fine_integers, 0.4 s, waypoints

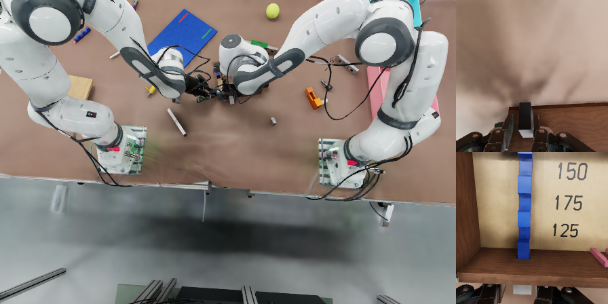R 232 15 25, -16 -2 -99, 25 -97 -2, 34. L 259 110 40, 10 -70 -71, 99 15 0, 25. Camera -246 9 1035, 22 1 -98, 6 -100 0
23233,1534,2453,31022,4019,-2483,3406,25919,10957,4005,16091,18646,-6692,2477

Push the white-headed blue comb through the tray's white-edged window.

23525,1533,2454,31075,3952,-2571,3344,26175,11246,3940,15973,18731,-6602,3773
